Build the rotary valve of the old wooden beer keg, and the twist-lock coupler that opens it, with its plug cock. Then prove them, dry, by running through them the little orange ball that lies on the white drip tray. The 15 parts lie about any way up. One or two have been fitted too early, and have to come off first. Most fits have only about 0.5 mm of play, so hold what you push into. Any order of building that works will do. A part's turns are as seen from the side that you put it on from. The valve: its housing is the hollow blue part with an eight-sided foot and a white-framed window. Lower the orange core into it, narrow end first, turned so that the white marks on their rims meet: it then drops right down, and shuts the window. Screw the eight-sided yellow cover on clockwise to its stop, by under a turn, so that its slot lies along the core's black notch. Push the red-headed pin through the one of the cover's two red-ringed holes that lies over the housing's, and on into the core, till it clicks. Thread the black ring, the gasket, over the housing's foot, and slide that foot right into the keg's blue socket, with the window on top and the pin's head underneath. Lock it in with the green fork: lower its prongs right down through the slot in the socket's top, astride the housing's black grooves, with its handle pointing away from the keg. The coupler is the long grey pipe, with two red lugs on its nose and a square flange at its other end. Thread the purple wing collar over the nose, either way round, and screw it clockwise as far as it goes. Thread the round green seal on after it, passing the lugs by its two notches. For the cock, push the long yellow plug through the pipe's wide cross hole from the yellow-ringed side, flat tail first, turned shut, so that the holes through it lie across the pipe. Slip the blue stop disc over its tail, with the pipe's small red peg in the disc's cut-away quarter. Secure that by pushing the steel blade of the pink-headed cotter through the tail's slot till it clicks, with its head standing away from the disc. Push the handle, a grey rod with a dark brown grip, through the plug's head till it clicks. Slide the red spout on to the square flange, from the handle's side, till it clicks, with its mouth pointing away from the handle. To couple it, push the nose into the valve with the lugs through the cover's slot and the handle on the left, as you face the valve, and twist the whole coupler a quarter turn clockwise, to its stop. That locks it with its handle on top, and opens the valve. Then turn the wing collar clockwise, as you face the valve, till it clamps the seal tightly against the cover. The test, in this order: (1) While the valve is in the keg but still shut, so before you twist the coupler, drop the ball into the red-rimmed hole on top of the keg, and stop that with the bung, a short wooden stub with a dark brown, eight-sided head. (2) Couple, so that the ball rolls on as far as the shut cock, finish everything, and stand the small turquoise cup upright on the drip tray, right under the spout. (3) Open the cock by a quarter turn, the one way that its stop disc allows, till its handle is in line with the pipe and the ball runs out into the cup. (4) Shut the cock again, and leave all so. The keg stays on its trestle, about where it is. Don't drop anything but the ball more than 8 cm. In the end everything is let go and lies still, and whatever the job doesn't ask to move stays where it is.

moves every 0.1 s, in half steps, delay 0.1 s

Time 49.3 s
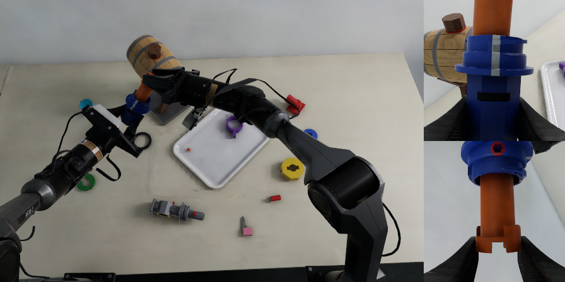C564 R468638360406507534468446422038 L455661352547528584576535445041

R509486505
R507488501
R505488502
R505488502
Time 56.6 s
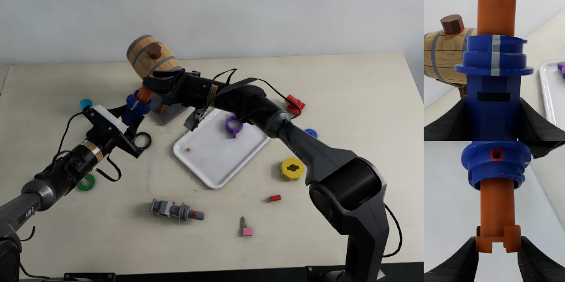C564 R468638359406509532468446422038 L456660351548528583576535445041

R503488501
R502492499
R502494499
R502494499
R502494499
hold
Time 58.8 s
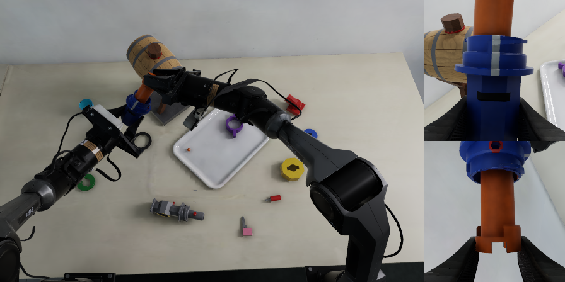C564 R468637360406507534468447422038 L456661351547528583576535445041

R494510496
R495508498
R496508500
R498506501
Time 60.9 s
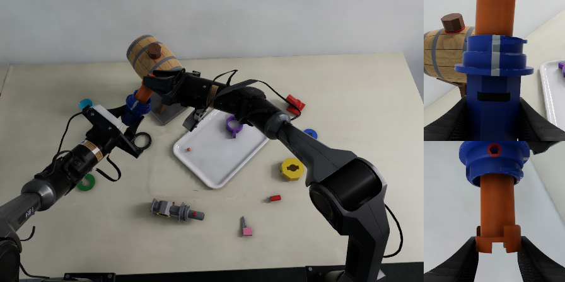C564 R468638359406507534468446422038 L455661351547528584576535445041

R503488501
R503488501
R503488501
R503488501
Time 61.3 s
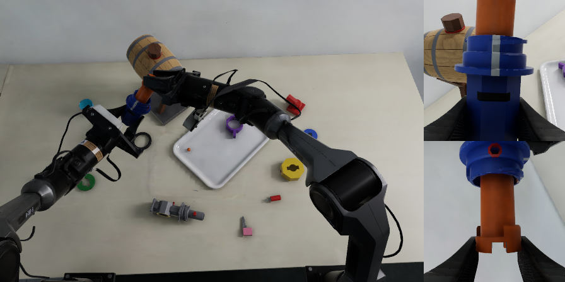C564 R468638359406508534468446422038 L455661351547528584576535445041

R503490503
R503490501
R503492501
R503494501
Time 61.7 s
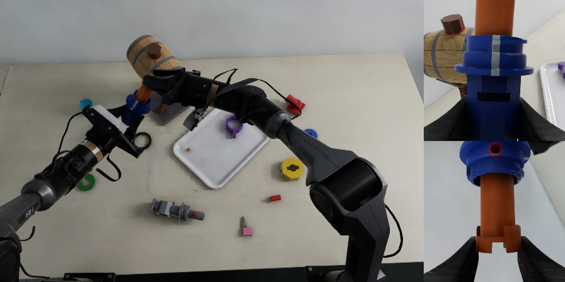C564 R468638360406508533468446422038 L456660351548528583576535445041

R503492501
R503494501
R500494500
R499496498
R499496498
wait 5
R499498498502498499490
R498500501
R495504498
R493508494
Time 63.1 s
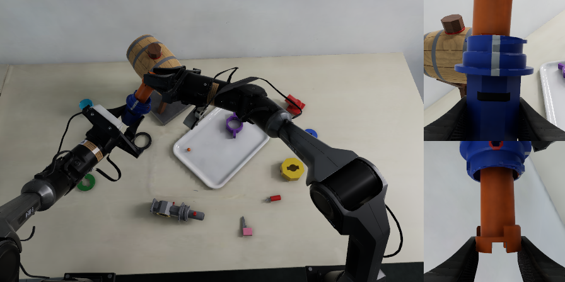C564 R468637360406507534468447422038 L456660351548528583576535445041

R491512495
R491514493
R491514495
R494514496
R494514496
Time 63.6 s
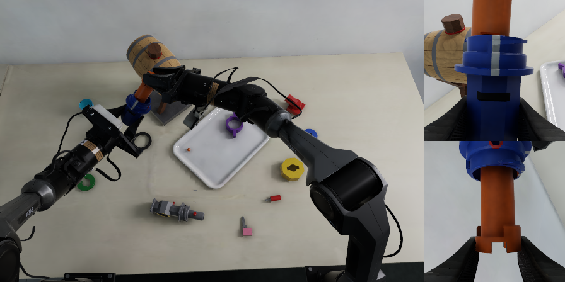C564 R468636360406507534468447421038 L456660351548528584576535445041

R494516496
R495516498
R495514498
R495512498
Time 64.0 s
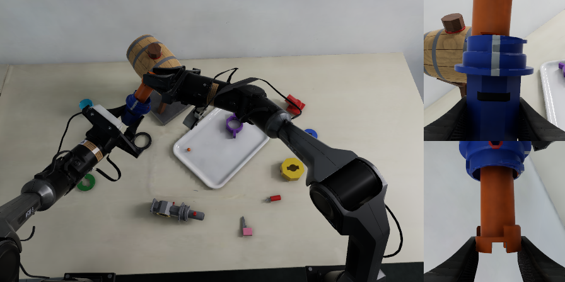C564 R468637360406507534468447421038 L455661351547528584576535445041

R497512497
R497510499
R498506501
hold
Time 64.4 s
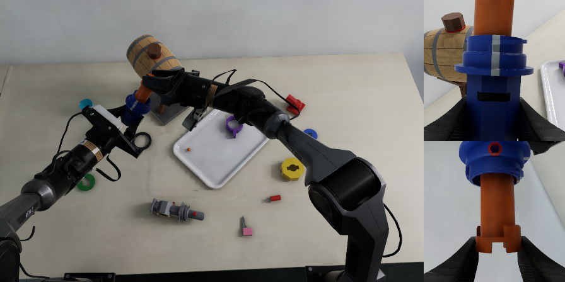C564 R467638359406507534468447422038 L455661351547528584576535445041

hold
R504500505
R507498510500498500490
R506498508
R499500503
R497504499
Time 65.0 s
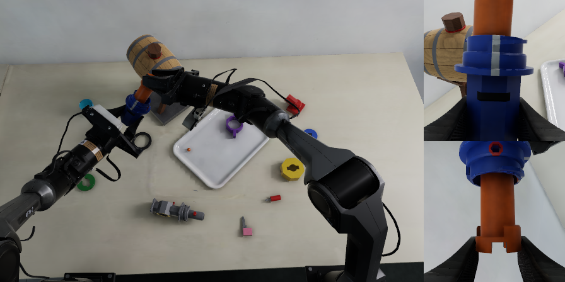C564 R467638360406507532469446421038 L455661352547528584576535445041

R497504499
hold
hold
R501504502
R501504502
R501504502
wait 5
R505500507
R508496509497502499490
R504496509
R500496511
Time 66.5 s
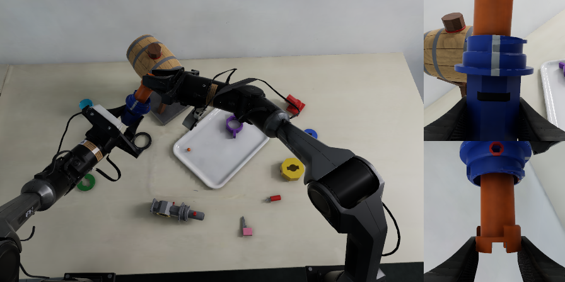C564 R467638360406507532469446422038 L455661352547528584576535445041

R502498510
R506500508
R507500506
R509502505
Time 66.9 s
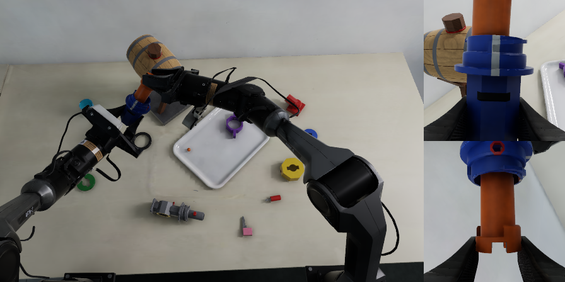C564 R467638360406507532469446422038 L455661352547528584576535445041

R509502501
R507500497
R505498496
R502496495
R499496494
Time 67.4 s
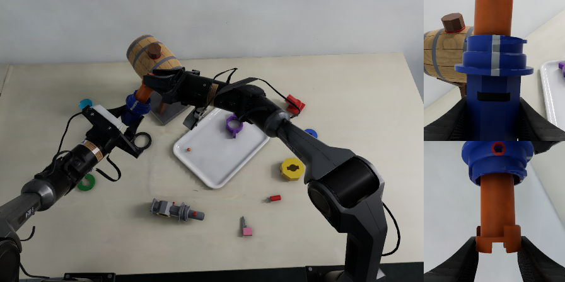C564 R468638360406507533469446422038 L455661351547528584576535445041

R498494496
R497492499
R496492502
R498492505
R499494509
R500498504
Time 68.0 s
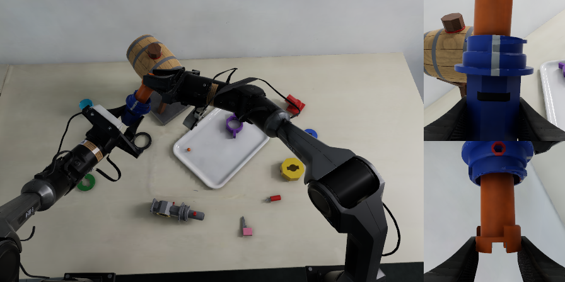C564 R468638360406507533469446422038 L455661351547528584576535445041

R497502499
R497502497
hold
hold
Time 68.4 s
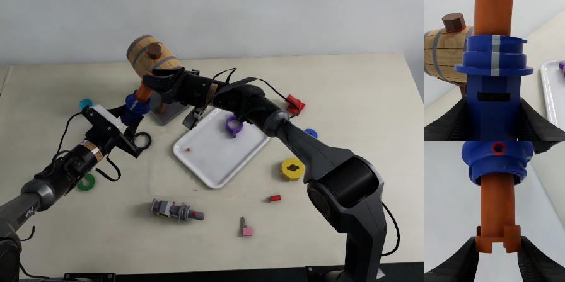C564 R467638360406507533469446422038 L455661352547528584576535445041

hold
hold
R503496501
R506492504502502499490
R501496502
R497500499
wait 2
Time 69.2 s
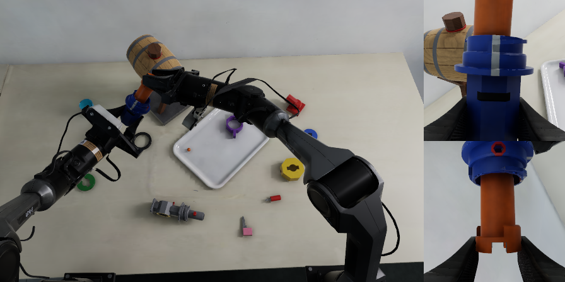C564 R467638360406507533469446422038 L455661352547528584576535445041

hold
hold
hold
hold
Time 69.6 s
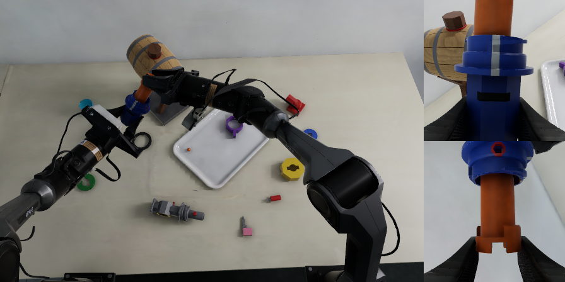C564 R467638360406507534468446422038 L455661352547528584576535446041

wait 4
R503496501500498500490
R506492504
R503492507
R501492508
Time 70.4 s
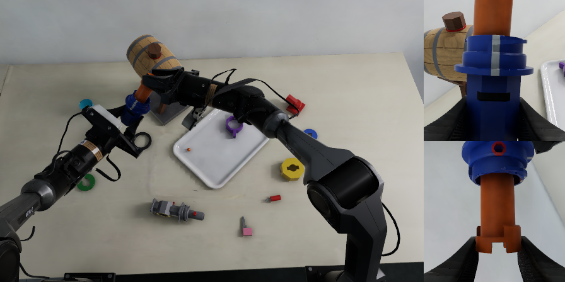C564 R467638360406508534468447422038 L455661352547528584576535445041

R501496506
R505500507
R506500504
R505502502
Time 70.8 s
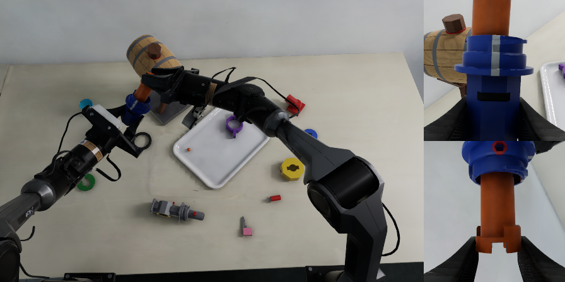C564 R467637360406508533468447421038 L455660352547527584576535445041

R504500498
R505500496
R502498495
R501496493
R500496496
R498494496
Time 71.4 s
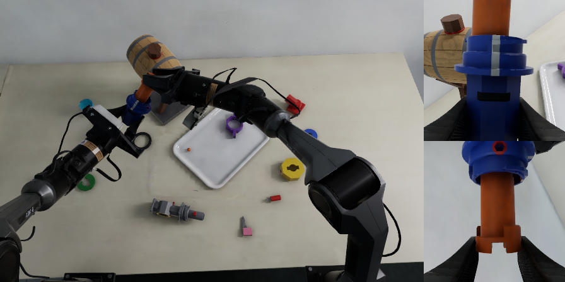C564 R468638360406508534468447422038 L456660351548528583576535445041

R496494500
R494494501
R495494504
R497494508
R497498503
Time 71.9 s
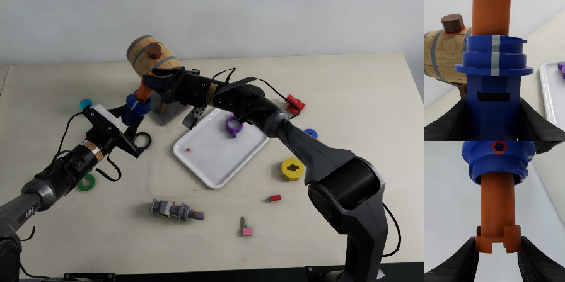C564 R467638360406508534467447422038 L456661351548528584576535445041

R497504499
hold
hold
hold
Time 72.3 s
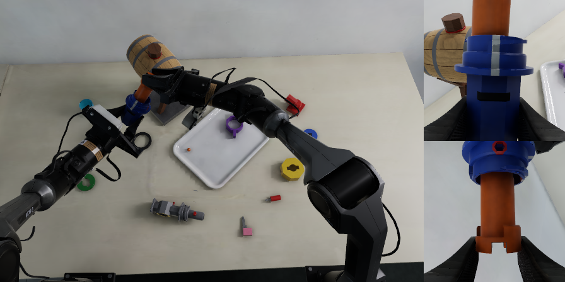C564 R467638360406508534467447422038 L455661351547528584576535445041

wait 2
R504494500
R511486504
R508486503
R504486500
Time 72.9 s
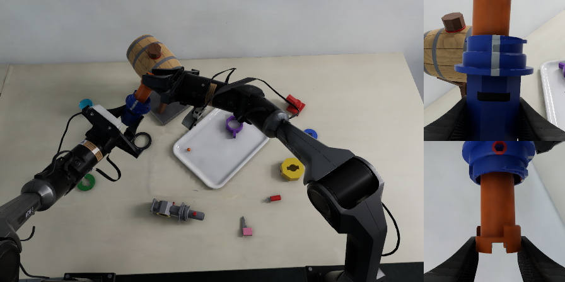C564 R467638360406508534467447422038 L455661351547528584576535445041

R504486500
R504486500
R504486500
R504486500
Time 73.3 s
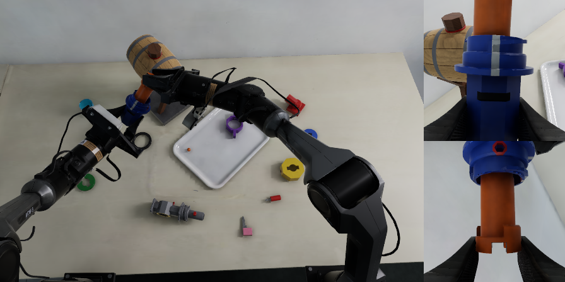C564 R467638360406508533468447422038 L455661351547528584576535445041

R503486501
R503488501
R502490499
R502492499
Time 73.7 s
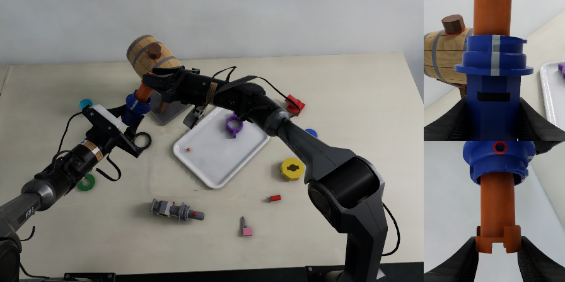C564 R468638360406508533468447422038 L456660351548527584576535445041

R500492500
R500494500
R500494500
R500494500
R500494500
R500494500
R500496500
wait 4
R504494498
R506492498503502501490
R506492498
R504494498
hold
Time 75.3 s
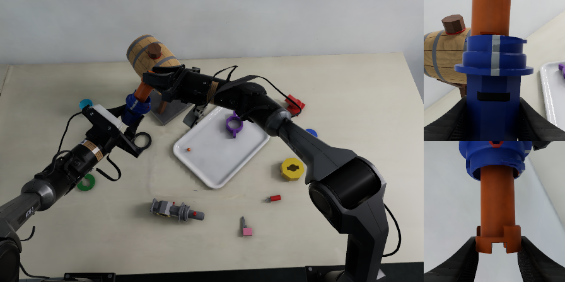C564 R468636360406507533468447421038 L456660352548527584576535445041

hold
hold
hold
hold
hold
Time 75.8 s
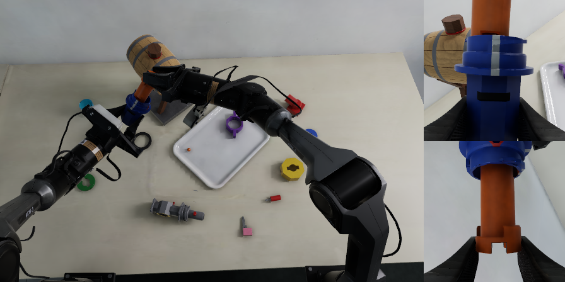C564 R468636360406507533468447421038 L456660352548527584576535445041

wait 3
R500506500
R497508499
R497508499
R495510498
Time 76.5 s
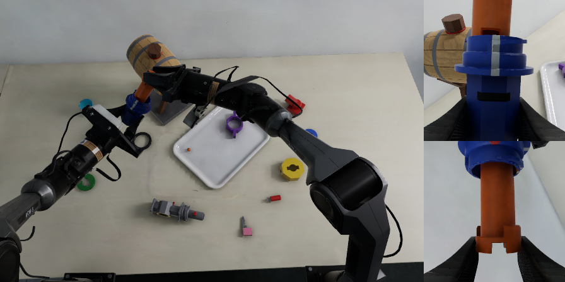C564 R468636360406507534468447421038 L455660352547528584576535445041

R492512497
R492514497
R492518497
R489520496
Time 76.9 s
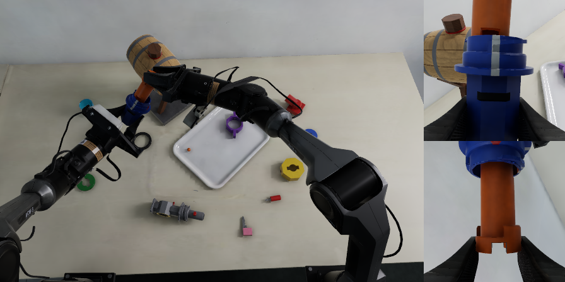C564 R468636360406506534468447421038 L455660352547528584576535445041

R489518496
R492518497
R493516499
R493516499
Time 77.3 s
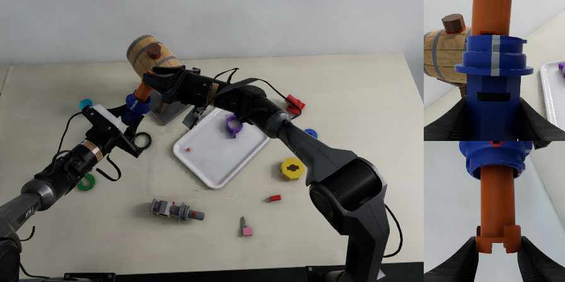C564 R468636360406506534468448421038 L455660352547528584576535445041

R493516499
R493516499
R493514499
R495514498
R496512500
R498508501
R501504502
